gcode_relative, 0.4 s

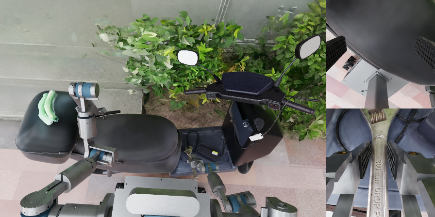R 440 -218 378, 39 7 -92, 24 -97 3, 23. L 460 369 915, 1 0 -100, 66 -75 0, 92. Camera 18 3 1984, 47 1 -89, 5 -100 2

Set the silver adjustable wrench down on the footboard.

T1 G91 G1 X2.0 Y1.0 Z1.5 A0.1 B-0.2 C0.6 S41.3
